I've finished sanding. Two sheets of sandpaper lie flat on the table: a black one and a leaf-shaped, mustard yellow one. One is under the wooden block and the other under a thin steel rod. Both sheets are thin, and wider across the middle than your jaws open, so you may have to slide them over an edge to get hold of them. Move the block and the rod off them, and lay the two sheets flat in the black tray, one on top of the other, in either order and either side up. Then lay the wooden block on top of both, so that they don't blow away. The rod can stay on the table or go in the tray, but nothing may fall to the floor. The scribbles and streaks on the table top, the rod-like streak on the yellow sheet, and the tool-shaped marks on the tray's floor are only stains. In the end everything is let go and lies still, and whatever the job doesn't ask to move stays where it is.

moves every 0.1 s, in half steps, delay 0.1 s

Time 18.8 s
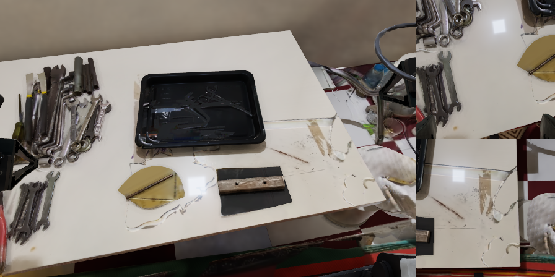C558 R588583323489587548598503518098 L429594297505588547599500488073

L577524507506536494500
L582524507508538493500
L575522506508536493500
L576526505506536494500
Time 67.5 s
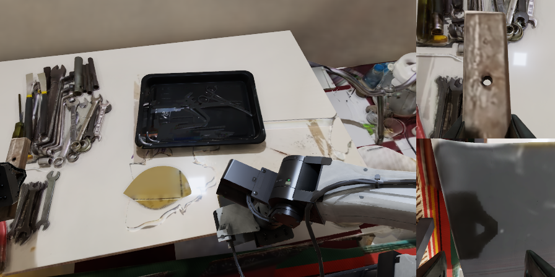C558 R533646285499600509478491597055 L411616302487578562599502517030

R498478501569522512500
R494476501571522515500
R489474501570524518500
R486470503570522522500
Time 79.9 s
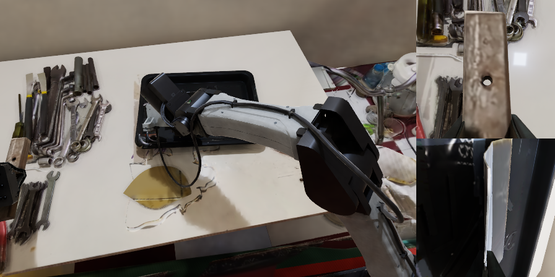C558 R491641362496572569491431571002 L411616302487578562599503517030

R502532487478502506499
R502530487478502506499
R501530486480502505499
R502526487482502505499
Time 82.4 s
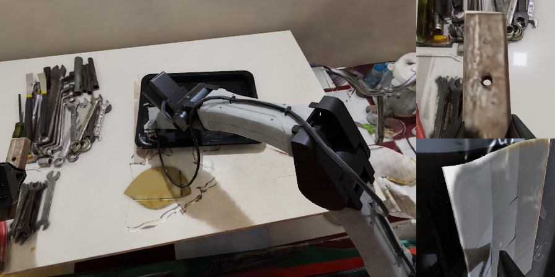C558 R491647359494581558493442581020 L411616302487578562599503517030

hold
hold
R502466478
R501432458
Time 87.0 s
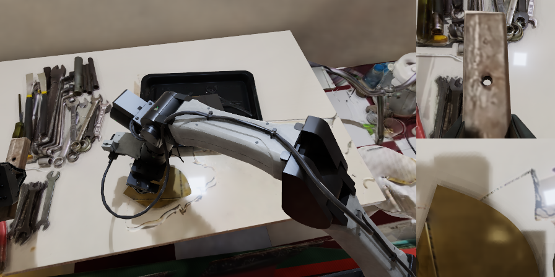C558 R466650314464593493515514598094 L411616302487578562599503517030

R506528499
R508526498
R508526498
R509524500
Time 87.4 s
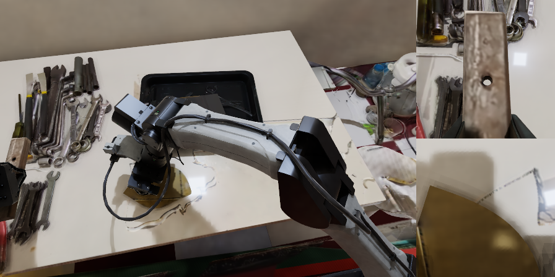C558 R466652314464593493515514598094 L411616302487578562599503517030

R506522499
R508524498
R508524498
R509522495
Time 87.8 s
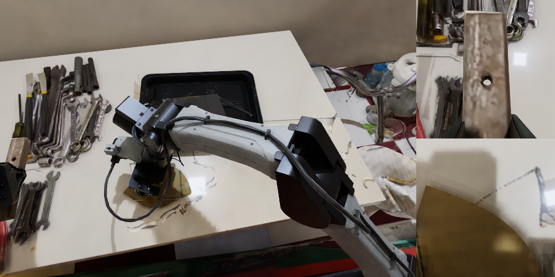C558 R466653314464593493515514598094 L411616302487578562599503517030

R508516491
R510514485
R510508481
R513508474500496496500
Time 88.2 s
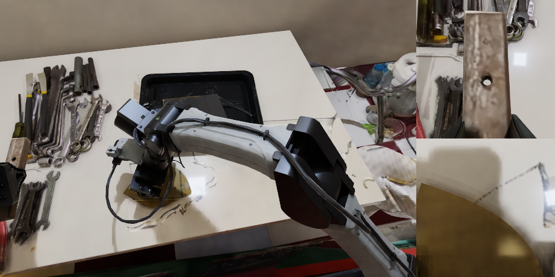C558 R466655314463593493516514598094 L411616302487578562599503517030

R516508468500494496500
R517508461497490495500
R518508455496488493500
R519508452496486493500
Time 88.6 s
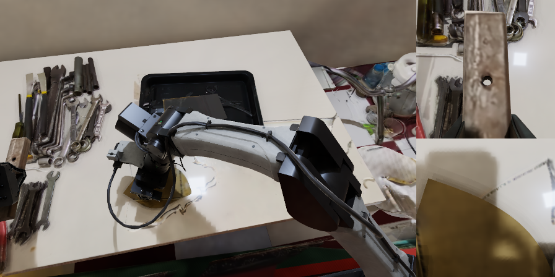C558 R467655312463593494514512598094 L411616302487578562599503517030

R522508449495484496500
R523508443495482496500
R522506442494482494500
R520506443494482494500
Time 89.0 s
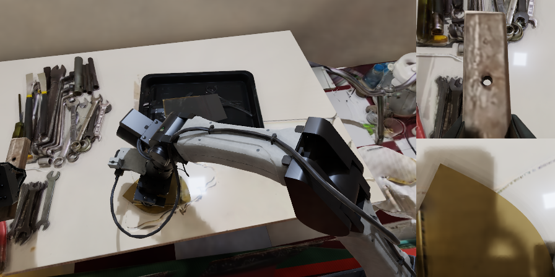C558 R469655308463593493510511599094 L411616302487578562599503517030

R519506444494482497500
R519506444494486497500
R519506444494490497500
R517506445494492497500
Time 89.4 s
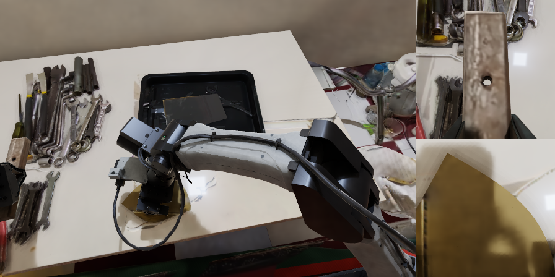C558 R470655303464593491504511599094 L411616302487578562599503517030

R517506445493494495500
R517506445493496495500
R518506446493498495500
R518506446493498495500
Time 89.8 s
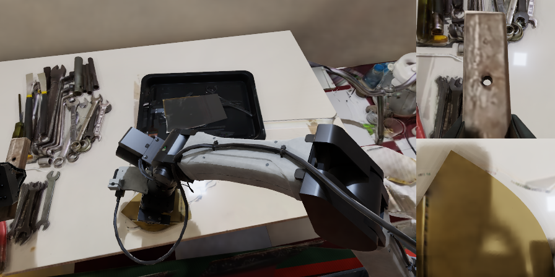C558 R471655298464593490502511599094 L411616302487578562599503517030

R519506448493500495500
R519506448494500494500
R521506447494500494500
R520506450494500494500
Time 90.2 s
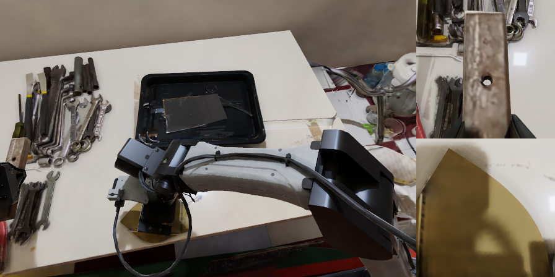C558 R472655291464593490501511599094 L411616302487578562599503517030

R518506455494500494500
R517506461494500497500
R519506464494500497500
R520506461493500495500
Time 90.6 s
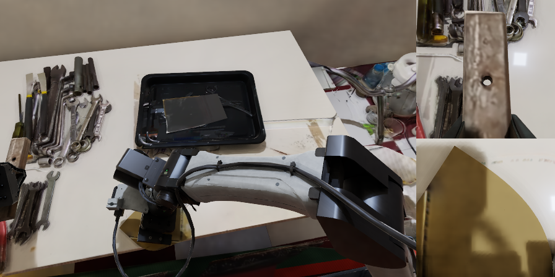C558 R472655288464593490502511599094 L411616302487578562599503517030

R519506460494498494500
R519506464494498494500
R517506470494498494500
R517506477493500495500
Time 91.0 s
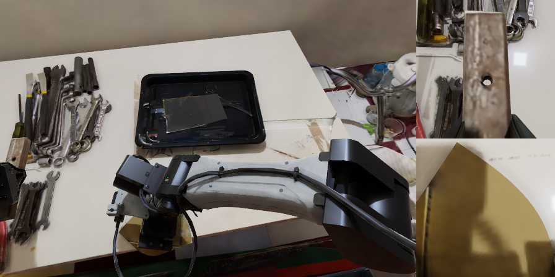C558 R473655286464593490501511599094 L411616302487578562599503517030

R516506479493500495500
R516506479494500494500
R515506478495498496500
R515506482495500496500
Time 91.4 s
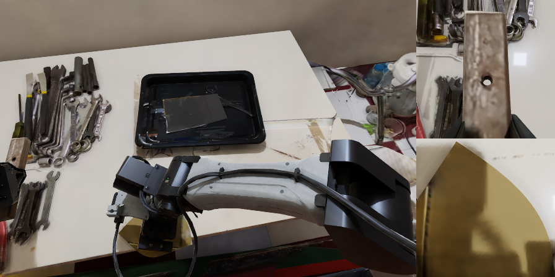C558 R473655285465593490502512599094 L411616302487578562599503517030

R511506487
R508506493
R507506496
R505506497
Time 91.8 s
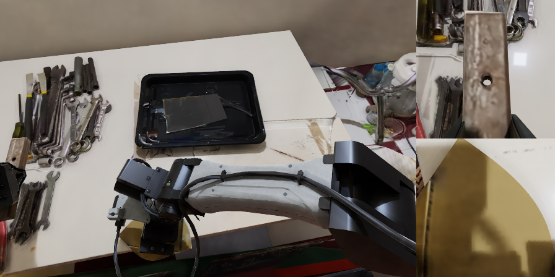C558 R474655283465593489502513599094 L411616302487578562599503517030

R501506506
R497506515
R492500527
R490494535
R486476540
R484456546
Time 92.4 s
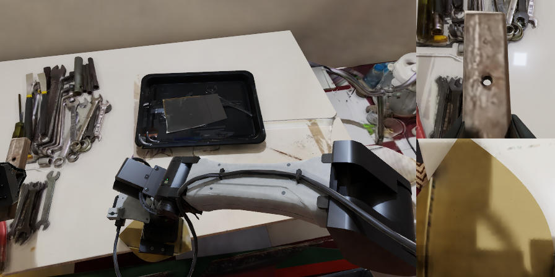C558 R475654282468594485502516599094 L411616302487578562599503517030

R485428531510498506460
R481402515518496511460
R484414504534490511482
R479420503552488514500
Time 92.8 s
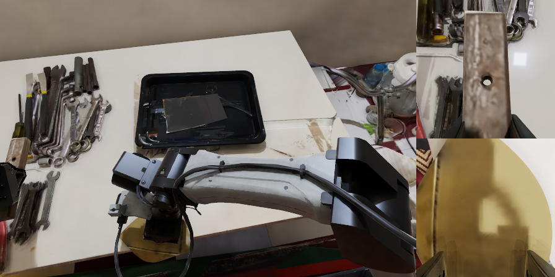C558 R478650281474595484502517599055 L411616302487578562599503517030

R483436498561486514500
R497460502564486508500
R505474509566490504500
R504472511569490505500
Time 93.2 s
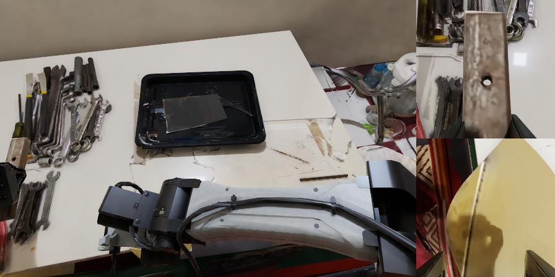C558 R478647274473596500493497600055 L411616302487578562599503517030

R502464512570490506500
R498458513570490506500
R496456514571490508500
R495454512569490509500
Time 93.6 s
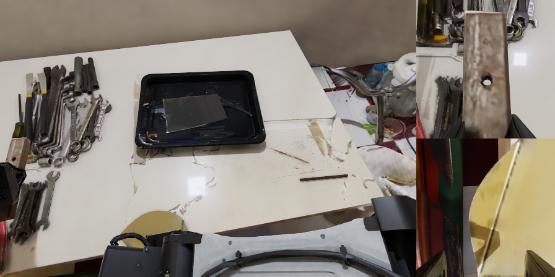C558 R481650269475594524483472594055 L411616302487578562599503517030

R497454511569490509500
R494450510569490509500
R491452512569490509500
R489456513569490509500
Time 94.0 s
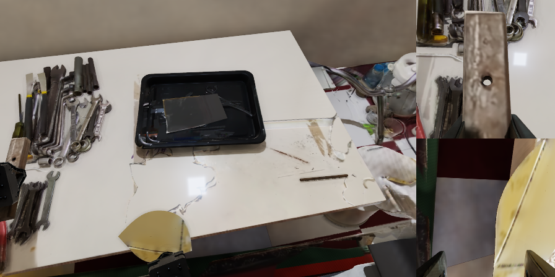C558 R484651264473585546474448581055 L411616302487578562599503517030

R492468514569494512500
R493482513569496512500
R495500516568500514500
R492506523567504522500
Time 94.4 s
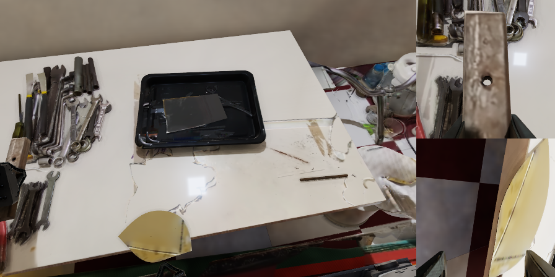C558 R484651261466569564472427563055 L411616302487578562599503517030

R488506536564506524500
R487500546560508521500
R491484544548508512500
R489472545537506504500
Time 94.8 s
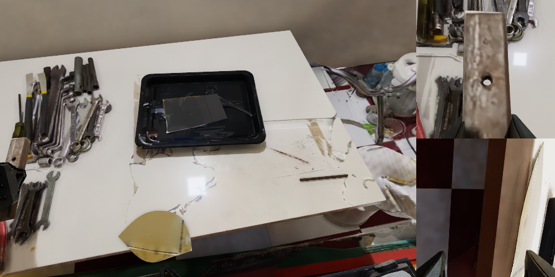C558 R483658262459549577481413545055 L411616302487578562599503517030

R484466546525506504500
R482470545522506502500
R486474549519508501500
R487476546519508501500
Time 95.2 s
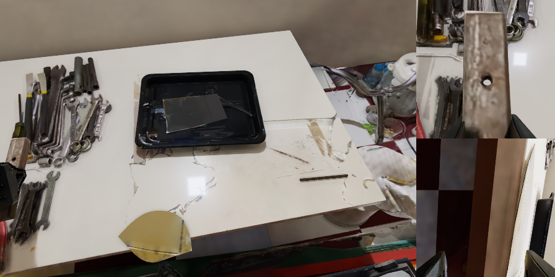C558 R481657265457543579482410539055 L411616302487578562599503517030

R491480544518508499500
R490480543515508498500
R491482544515508498500
R491482537514508501500
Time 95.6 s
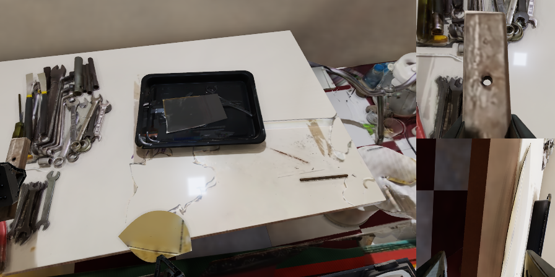C558 R480657268457542580482409538055 L411616302487578562599503517030

R493484532513508499500
R494484526512508500500
R494482526513508502500
R494482526513508502500
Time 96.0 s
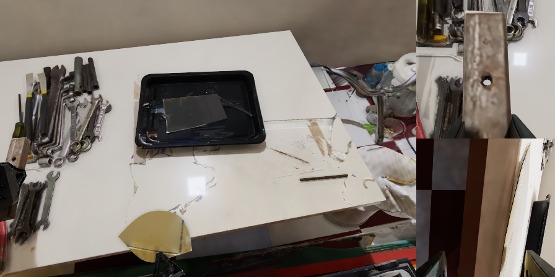C558 R479657269457542580481409537055 L411616302487578562599503517030

R494482526513508502500
R495482524511508503500
R493482513507506505500
R491484505505504504500
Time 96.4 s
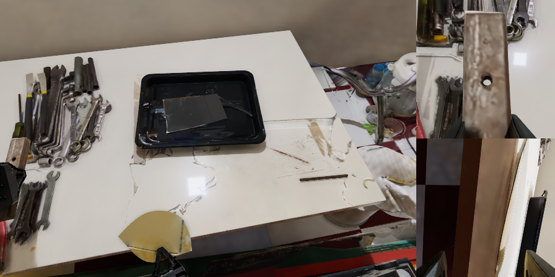C558 R480656272460539583481408534055 L411616302487578562599503517030

R491488500
R493492499
hold
hold
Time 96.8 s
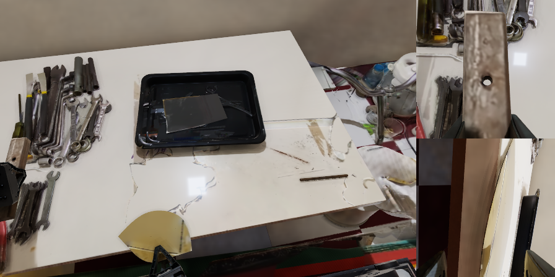C558 R479654272460537584483407533055 L411616302487578562599503517030

hold
hold
hold
R496502509
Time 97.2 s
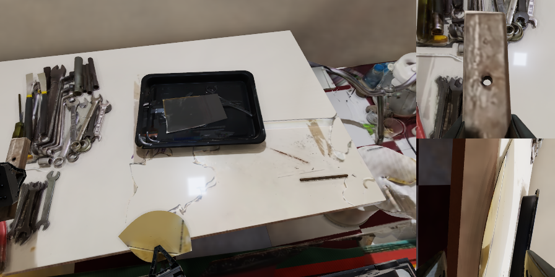C558 R479654272460537584483407532055 L411616302487578562599503517030

R492502518
R493502516
R495504507
R496506498497496499460
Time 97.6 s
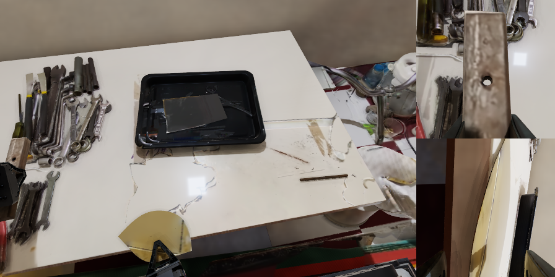C558 R478654275461536585484407532055 L411616302487578562599503517030

R497506495497496499460
R498506497497496499467
R498506497497496499485
R502510495496496498500
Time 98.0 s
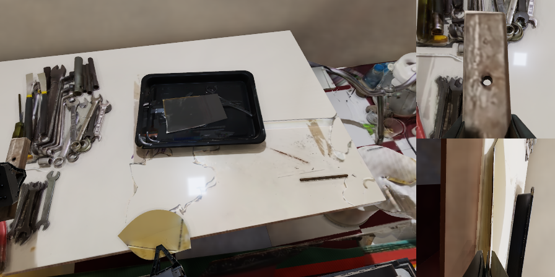C558 R478652275461534586486406531003 L411616302487578562599503517030

R503518494493494495500
R503518494493494495500
R503518494494494494500
R500474500494494494499
R497430506494494494499
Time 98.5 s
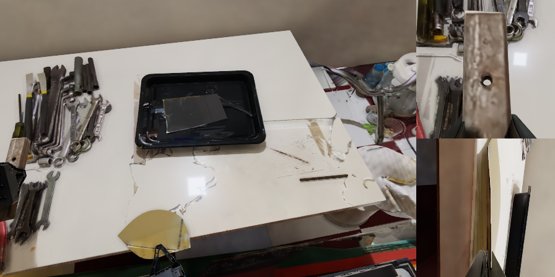C558 R477652276461533586486406530002 L411616302487578562599503517030

R492388514494494497499
R490354519
R494332538503504514499
R491362533506506519499
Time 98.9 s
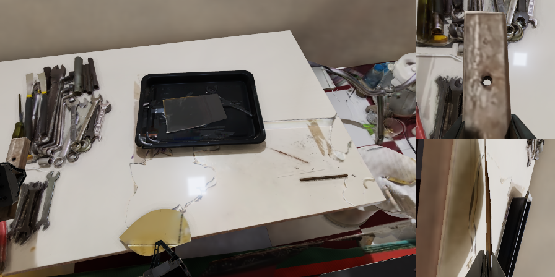C558 R478643277460543581475410535002 L411616302487578562599503517030

R499362542508508518499
R518372561507508512499
R534360584508508514499
R544370590509508516499
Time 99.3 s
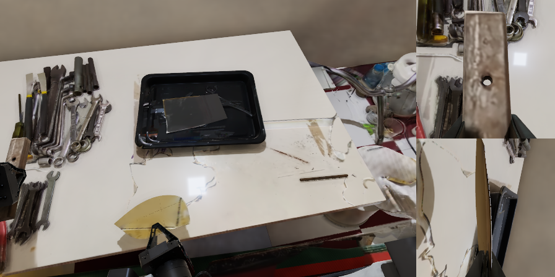C558 R479629284459543581477410536002 L411616302487578562599503517030

R551400582509506508499
R549428571508504502499
R549440574508504502499
R548438576507506505499
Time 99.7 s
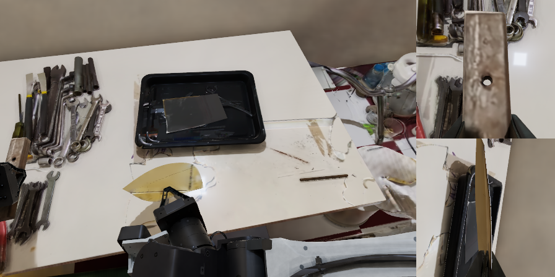C558 R486617298459541581480409536002 L411616302487578562599503517030

R549438578507506505499
R547444579508506507499
R547450579508506507499
R547456579507504505499
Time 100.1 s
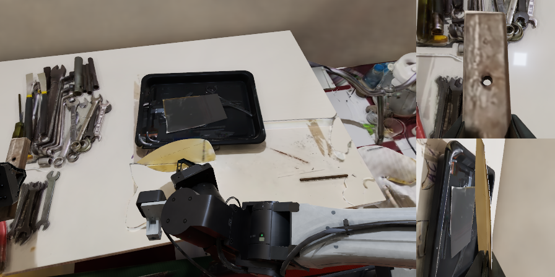C558 R492613310459541581481409536002 L411616302487578562599503517030

R547460579507504505499
R544458578507504505499
R540460571507504505499
R530462550507504505499
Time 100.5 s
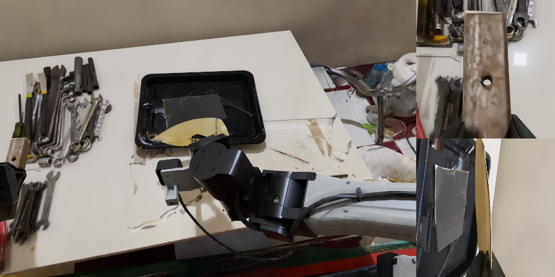C558 R498613323460542582480409537002 L411616302487578562599503517030

R528462542507504508499
R526460538507504508499
R528458542508508509499
R525458536509508508499
